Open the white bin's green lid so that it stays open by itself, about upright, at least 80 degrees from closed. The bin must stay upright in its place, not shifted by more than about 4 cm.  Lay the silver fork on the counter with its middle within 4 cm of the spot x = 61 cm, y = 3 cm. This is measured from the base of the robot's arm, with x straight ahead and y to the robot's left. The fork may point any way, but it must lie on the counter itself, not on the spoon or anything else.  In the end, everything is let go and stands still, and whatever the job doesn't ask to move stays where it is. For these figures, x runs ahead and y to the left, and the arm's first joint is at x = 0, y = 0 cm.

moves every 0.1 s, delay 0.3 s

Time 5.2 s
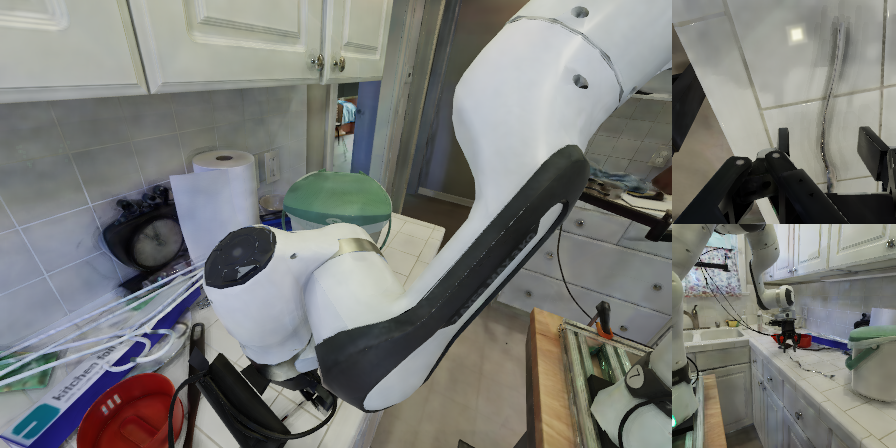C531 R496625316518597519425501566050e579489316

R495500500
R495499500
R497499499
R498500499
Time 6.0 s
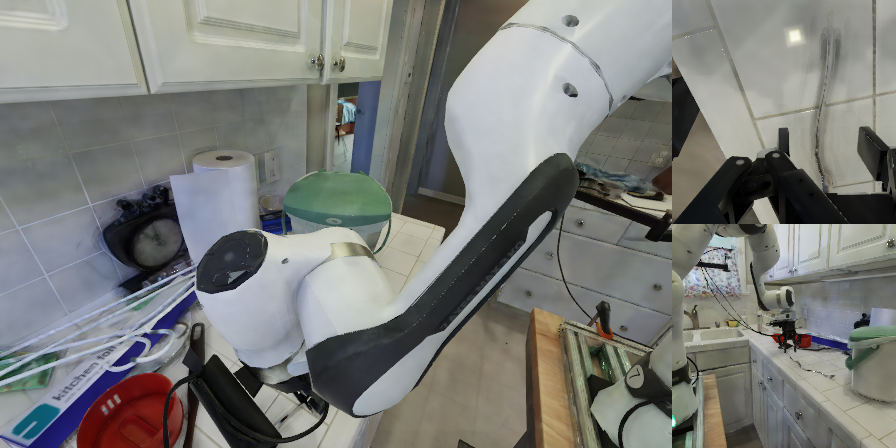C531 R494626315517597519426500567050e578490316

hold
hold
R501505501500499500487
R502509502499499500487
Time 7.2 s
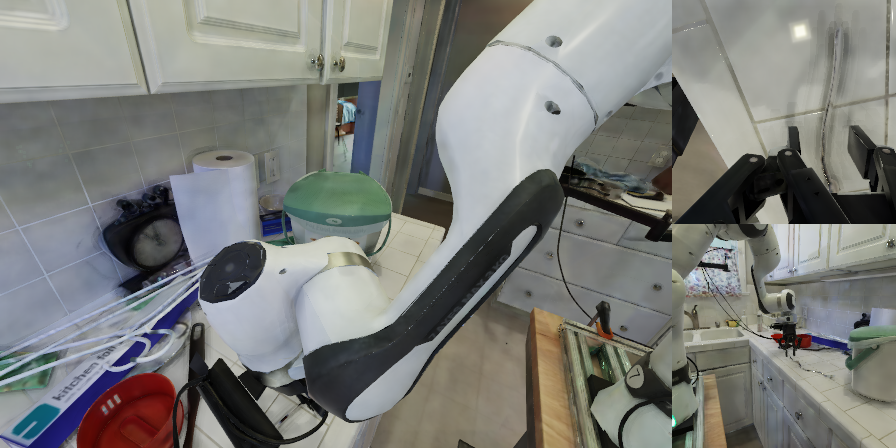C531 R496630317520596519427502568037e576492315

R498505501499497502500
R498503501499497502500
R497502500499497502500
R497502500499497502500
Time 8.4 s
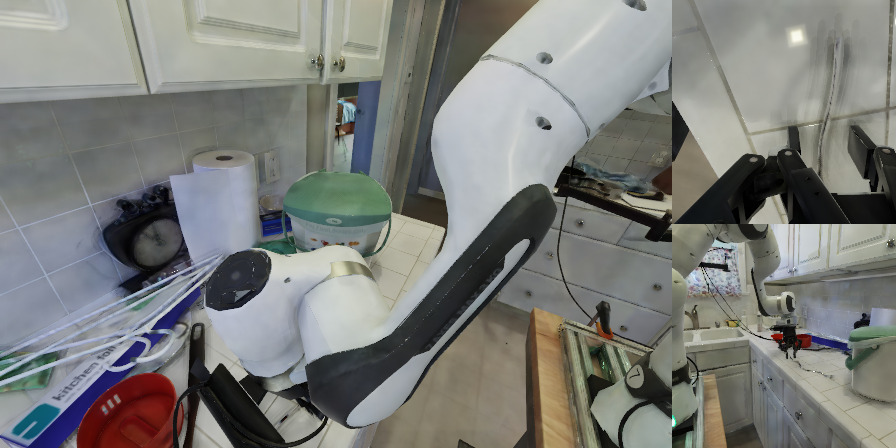C531 R495633317518597518425501567037e575493314

hold
hold
hold
hold
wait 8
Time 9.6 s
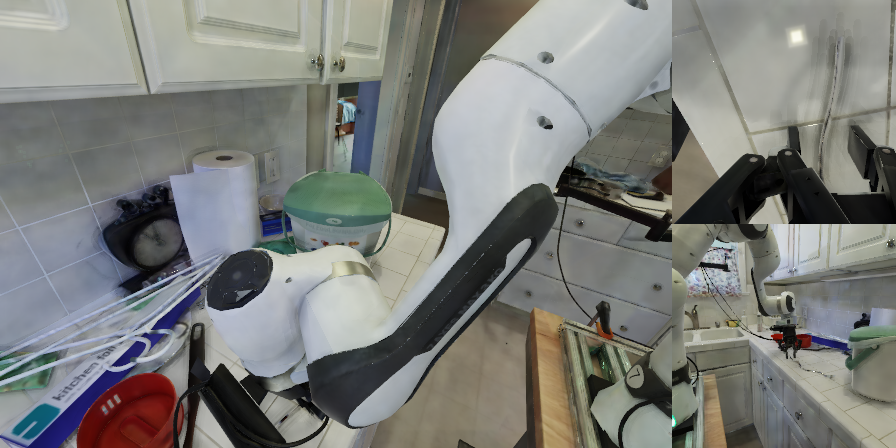C531 R495633317518597518425501567037e575493314

R500500500500500500464
R500500500500500500464
R500500500500500500467
R500500500500500500477
R500500500500500500487
R501501500500500500494
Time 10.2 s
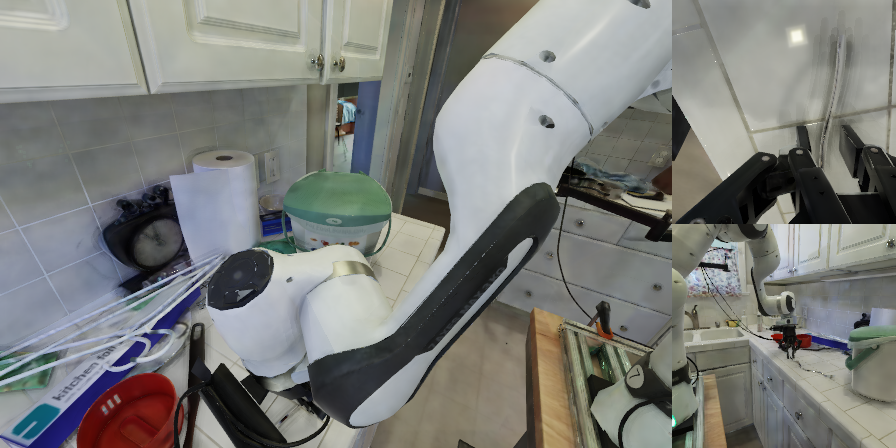C531 R495633317518597518425501567019e575493314

R502504500
R501503500
R500503500
R500503500
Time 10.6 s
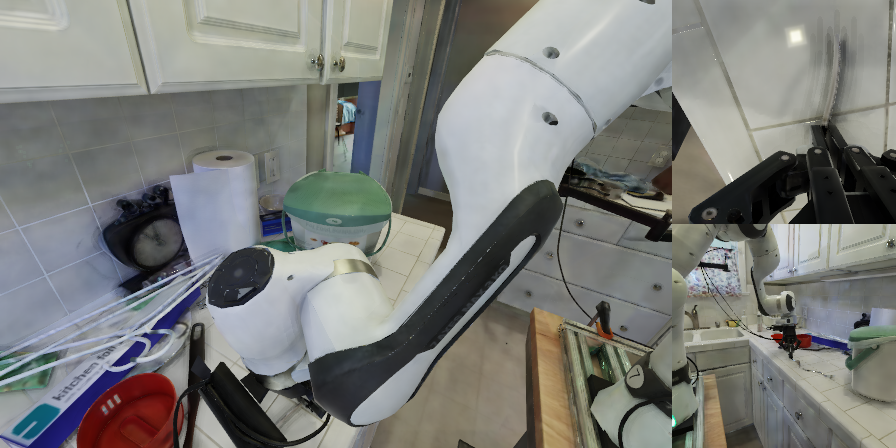C531 R495632317517597519425501567004e576492314

R500503500
R500503500
R500503500
R500503500
R500503500
R500503500
R500503500
R500503500
R500503500
R500503500
R500503500
R500490502500499500497
R501477504500497500497
R501471515500495500497
R502465527500492500497
R504466540500491500497
R505470547501490500497
R506476541501491500497
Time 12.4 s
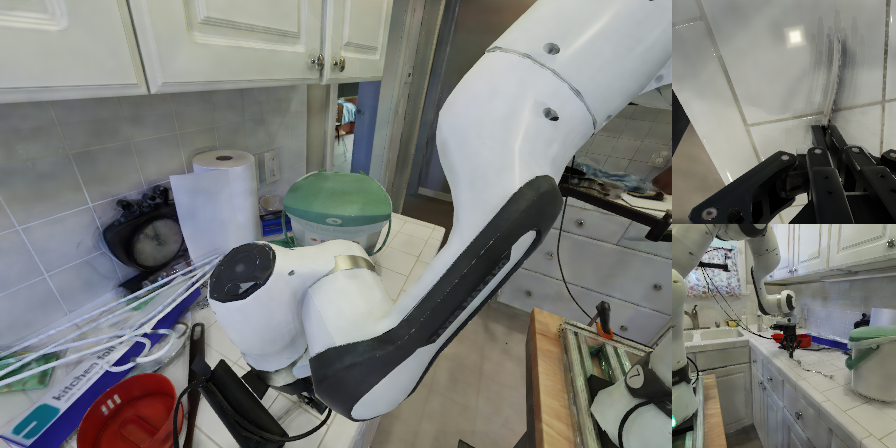C531 R495631319517597518424501565004e576492315

R505481541501491500497
R503485541500491500497
R501486542500491501497
R500486546500490501497
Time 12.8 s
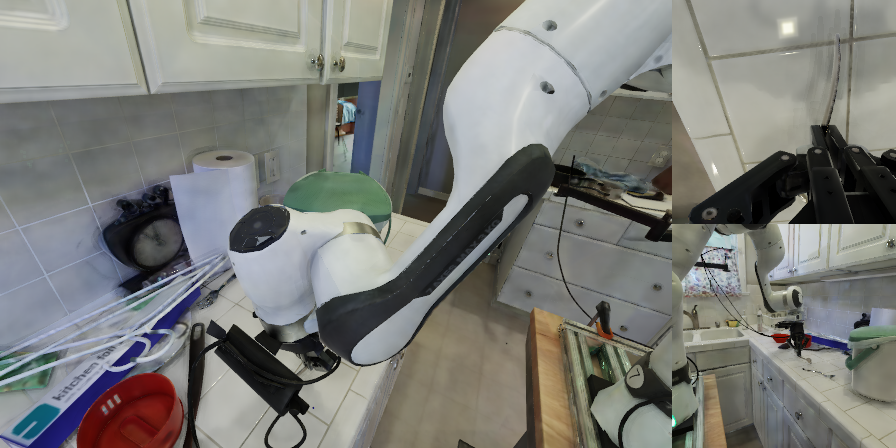C531 R496626331516597520419501559004e580489319

R500486548501490502497
R500486547501490502497
R501488547501490502497
R500490545501490501497
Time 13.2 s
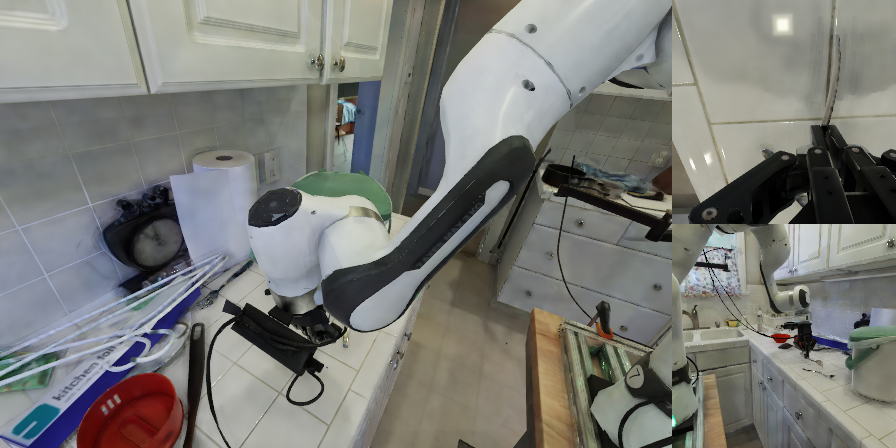C531 R498626344515597520415502552004e581489323

R499491538501492501497e504497503
R498495532501493501497
R496499526500493501497
R495502520500494501497
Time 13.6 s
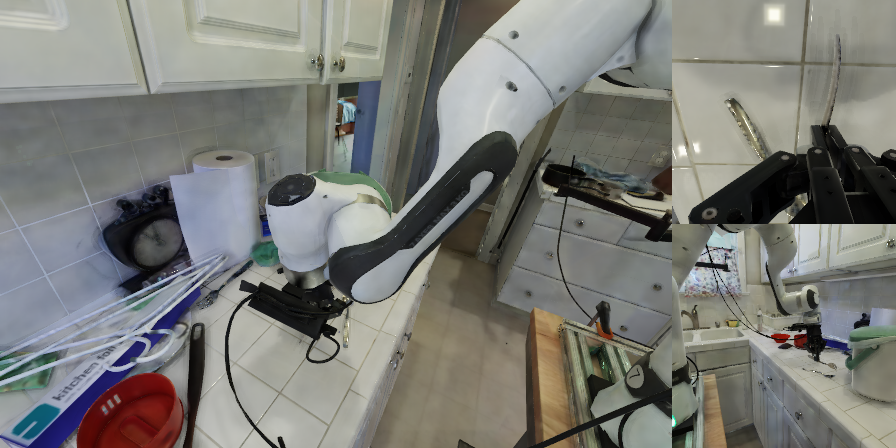C531 R499626358513597522411502545004e582489328

R494501515500496501497
R493502511500497501497
R492501508500497502497
R491501507
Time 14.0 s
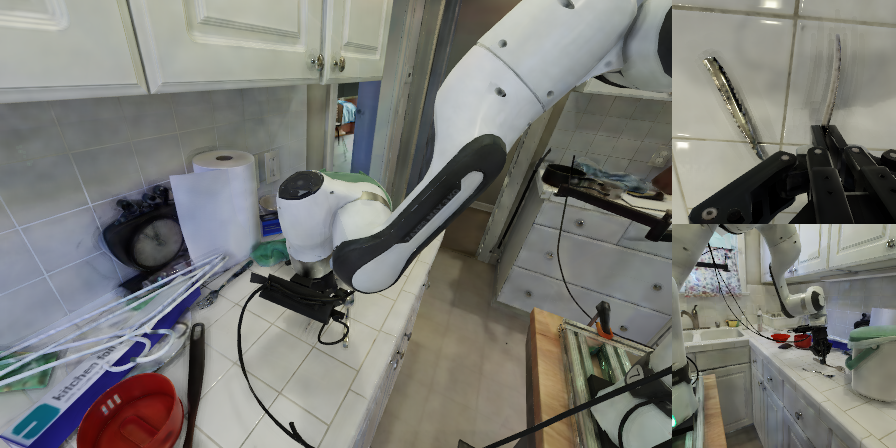C531 R500628365512597522409502541004e582490329

R491501507
R492501507
R492501507
R491500508
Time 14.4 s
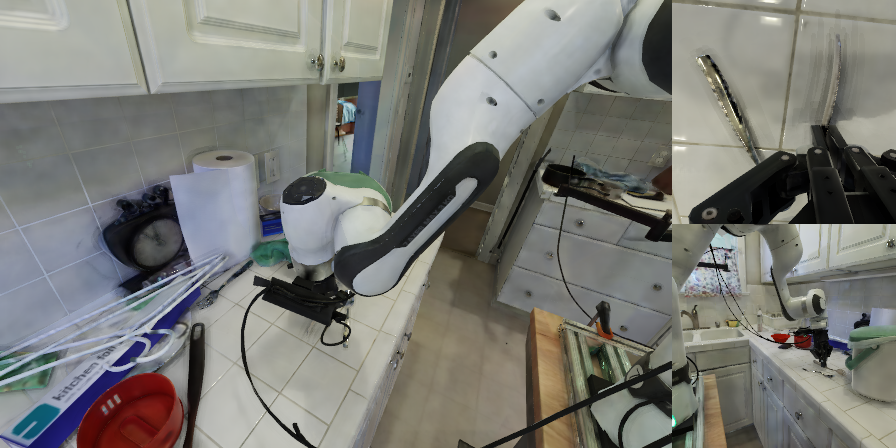C531 R501631366512597522408502540004e581491330

R492500507
R492500507
R492500507
R492500507
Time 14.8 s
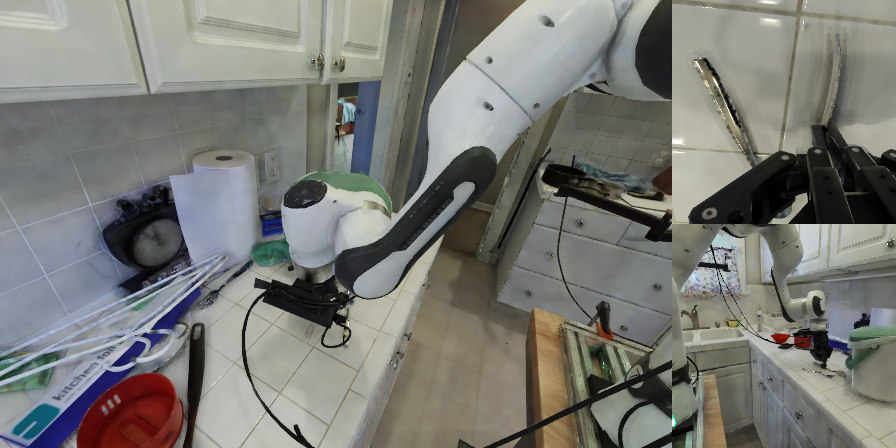C531 R501632366511597522408502539004e580492331

R492500507
R492500507
R492500507
R493500506
R494500504
R496500501
R497500500
R498500499
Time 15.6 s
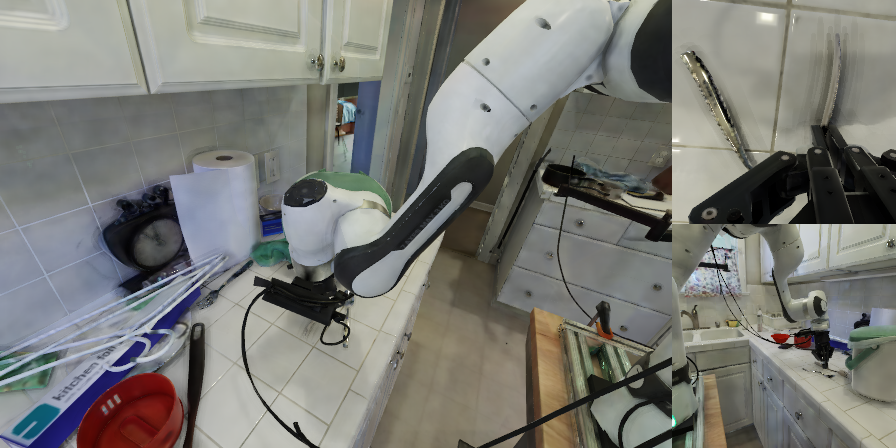C531 R499632368510597522408501539004e580492331

R498500499
R499500499
hold
R499500499501500499527
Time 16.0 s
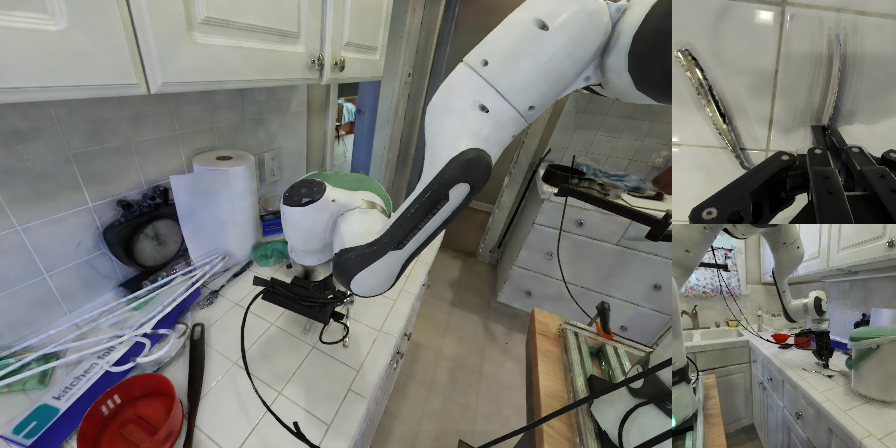C531 R499632368510597522408500538004e580492331

R499500499500500499527
R499499499500500499526
R499496500500501500515
R500495501500501500506
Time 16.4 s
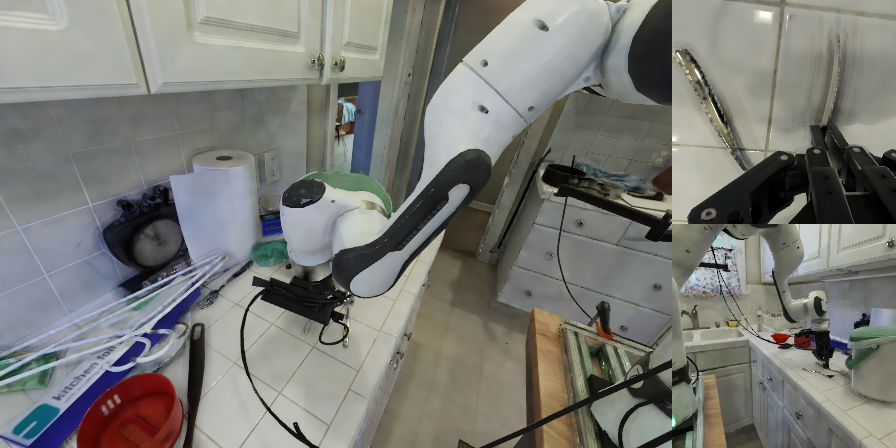C531 R499632368510597523408501538010e579493331

R501495500
R502495500
R502496499
R503496499
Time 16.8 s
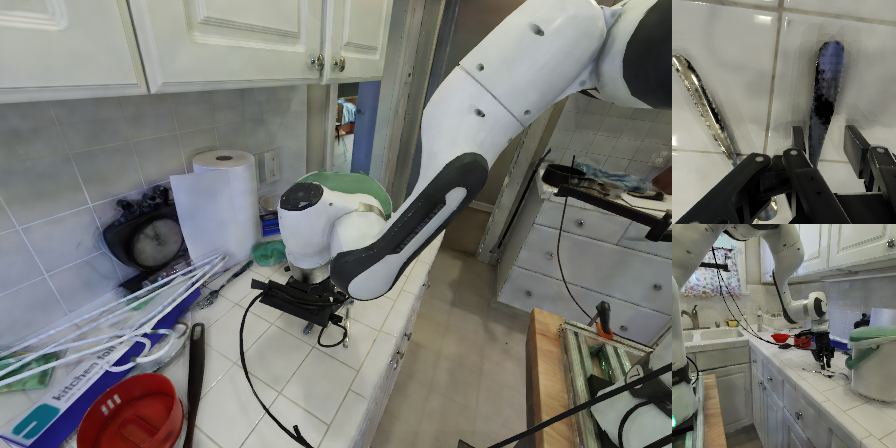C531 R498633368510597523407501538031e579493330

R503496499
R503496499
R502496499
R503484500505498499500
R504472501510495499500
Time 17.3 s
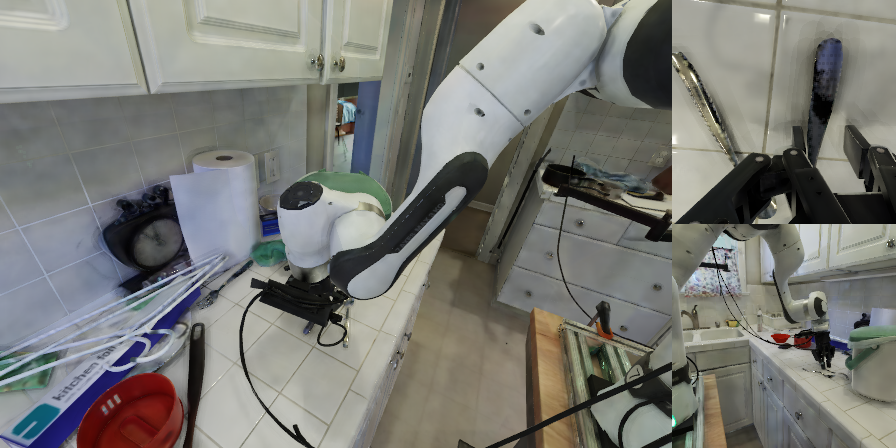C531 R498633368510597523407501538031e579493330

R506462503516491498493
R510456504520489497493
R514457506522488497488
R517460508523487497494
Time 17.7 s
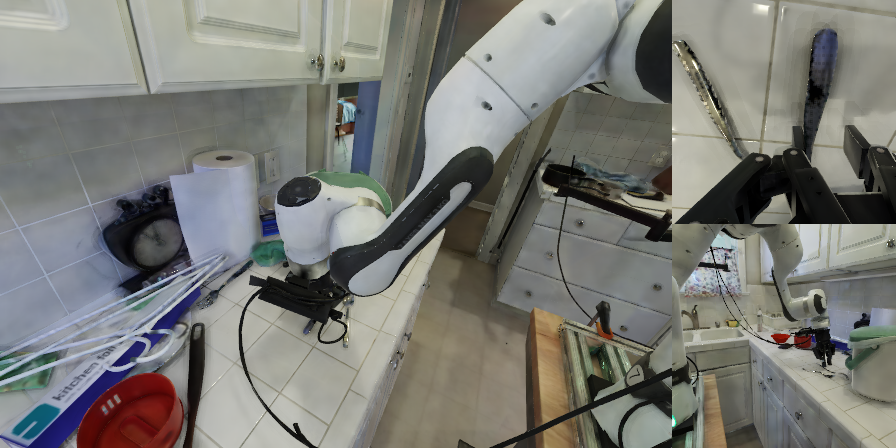C531 R498628369511595528407500536030e580491328

R520465511524487497491
R521469512524486497500
R521472513524486497492
R521473513523485497495
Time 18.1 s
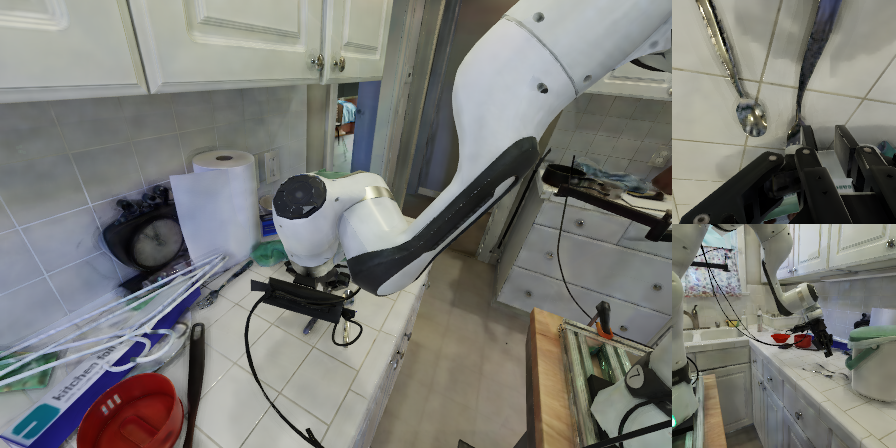C531 R500615372509586549403497524017e584485321

R520474512523485497492
R520474512523485497500
R520475511522485497493
R519475510522485497500
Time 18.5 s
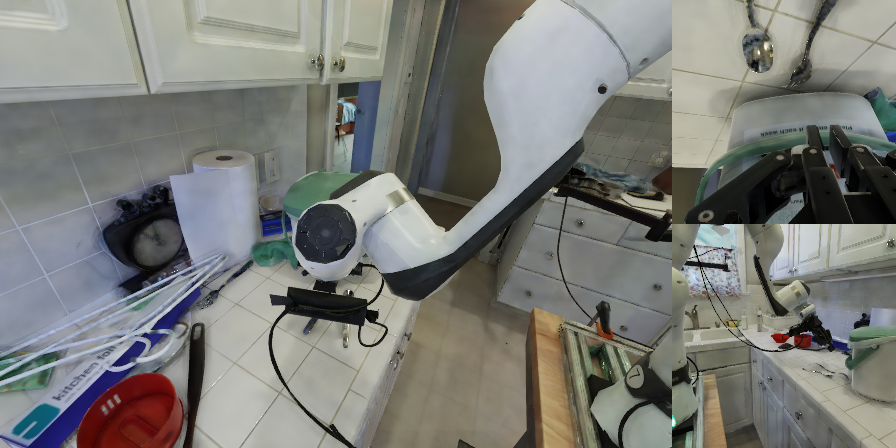C531 R505606377505571571401497510009e588481316

R514483505515488498500
R509492500508492499500
R504498497503495500500
R502500497501496500500
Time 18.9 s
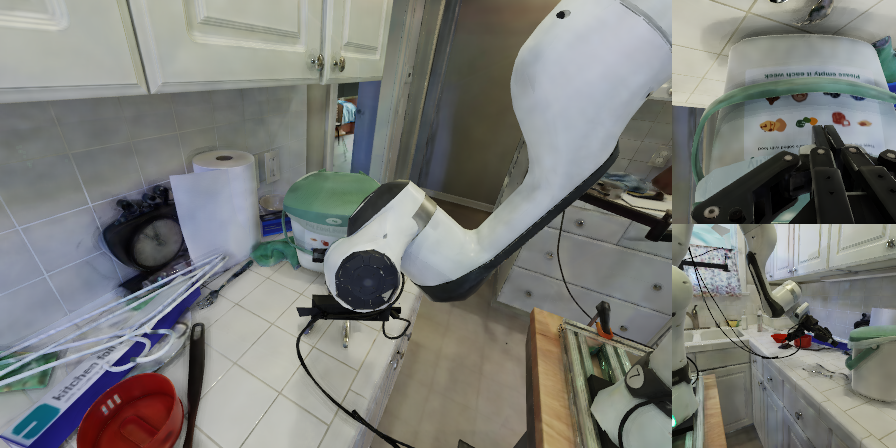C531 R510598382497552586400500497000e592478313

R501501497500496500500
R501502497500496500500
R501502497
R500503497
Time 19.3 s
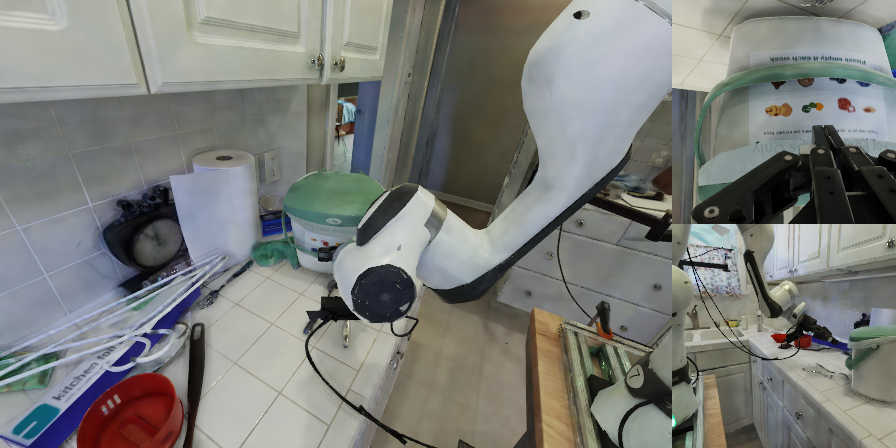C531 R511596383495547588400501494000e593477312

R499502498
R498502499
R498501500
hold
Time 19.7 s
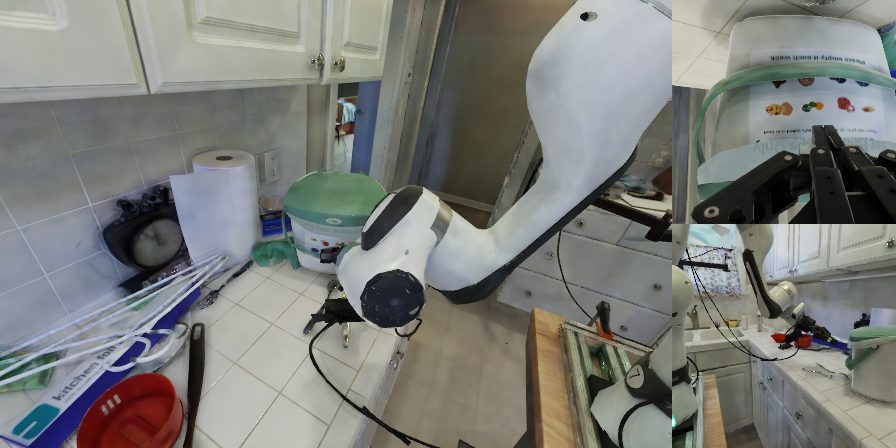C531 R512596382493547588400501491000e594477312

hold
hold
R500501512
R502502524
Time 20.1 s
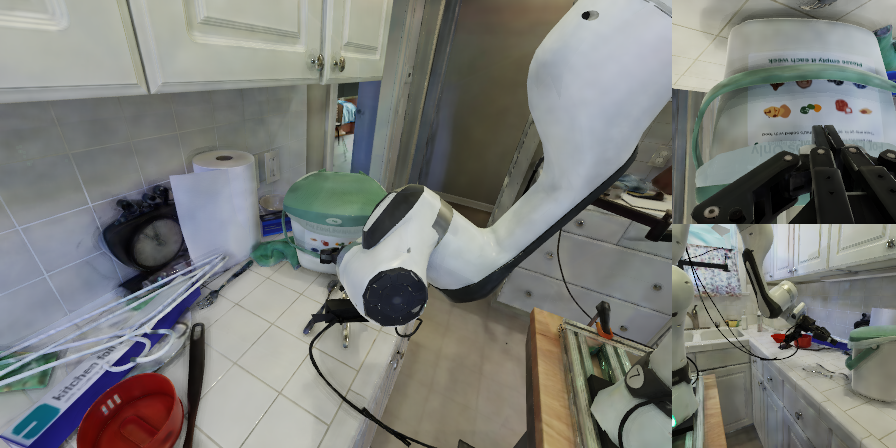C531 R511597382492547588400500491000e594476312

R502501532500499500500
R502502536
R501500531
R499497526
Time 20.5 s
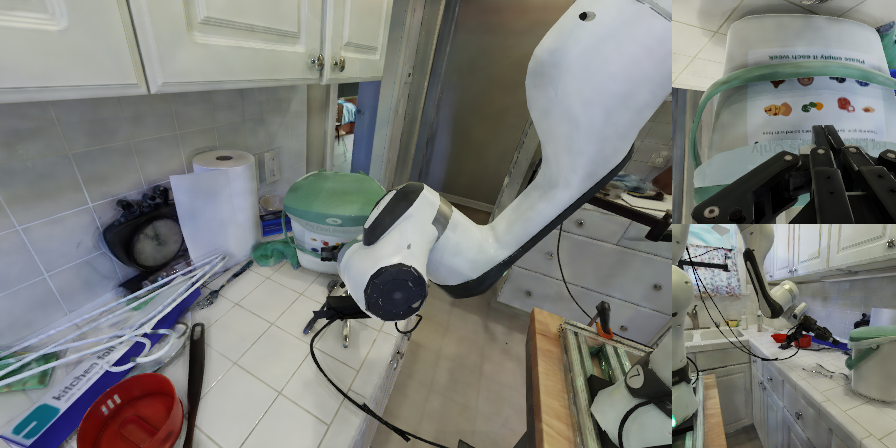C531 R512596385491547588401500490000e594476313

R496491517
R494486511
R494479506
R495474503
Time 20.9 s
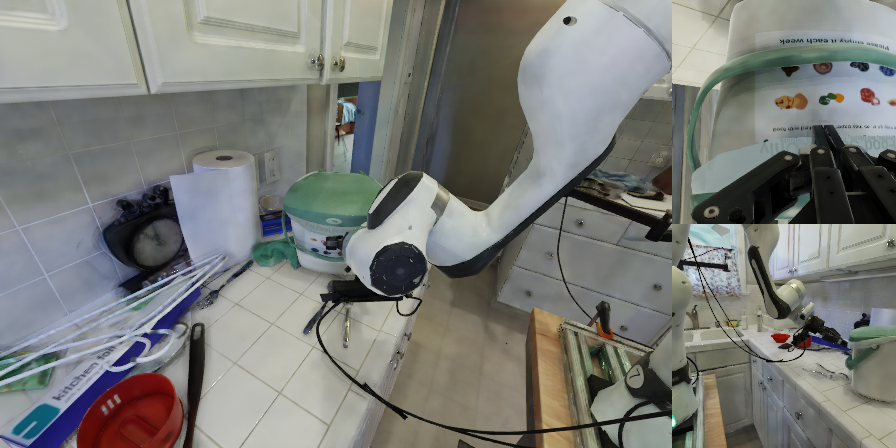C531 R514596393491547588401500490000e595476316

R497467503
R500462503
R504455507501501498500
R507449510502502498500
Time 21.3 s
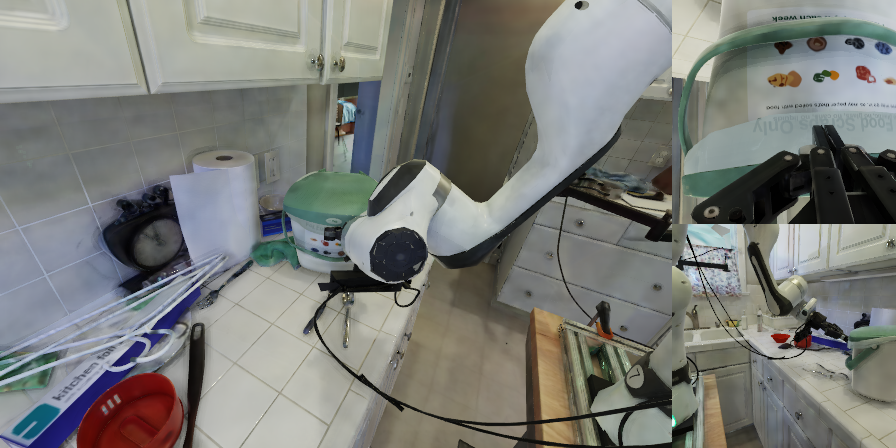C531 R512590395490547588401499489000e598475316

R511443517504502498500
R513439522505503498500
R514437529506503498500
R515436534507503498500
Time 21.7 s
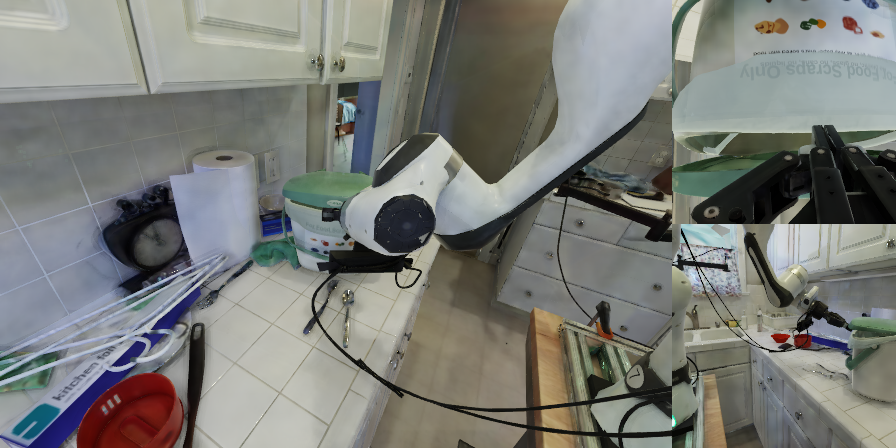C531 R510578396487545588401498487000e605471316

R513437541508503498500
R511438546509502498500
R508443552510502498500
R507447556510502498500
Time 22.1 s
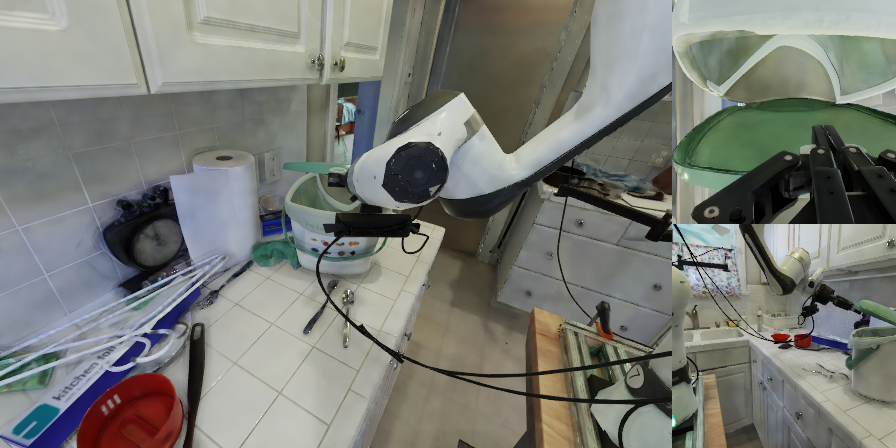C531 R512561403488541590401498488000e614468317

R504457555508501498500
R501466552506500498500
R498475543505500498500
R497482541503500498500
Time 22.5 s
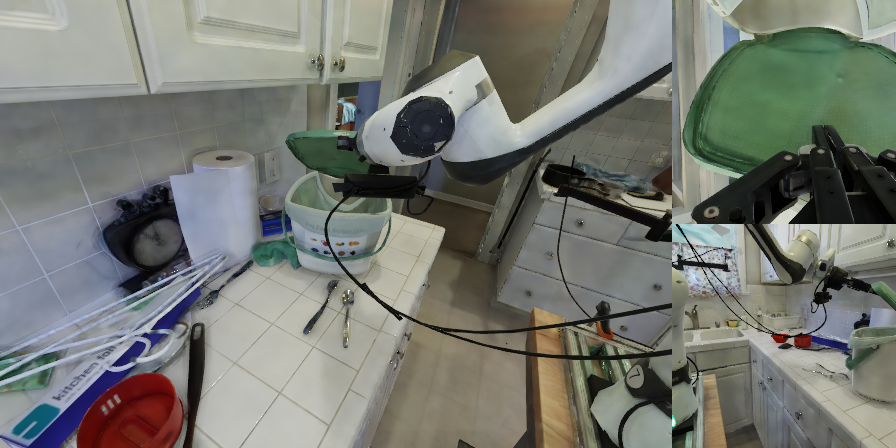C531 R516545417489533594401498489000e620467318

R495487538503500498500
R493490537502500498500
R492493530502500497500
R492495527502500497500
